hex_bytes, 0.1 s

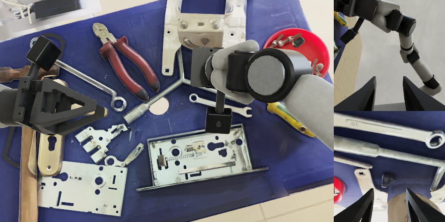R 61 630 260, 3 91 41, -100 0 8, 41. L -138 487 140, 99 -9 -6, -9 -100 0, 34. Camera 674, -6 96 27, 100 6 0

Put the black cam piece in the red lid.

7F280284E7F77FD7F795E8008008008008008009D3
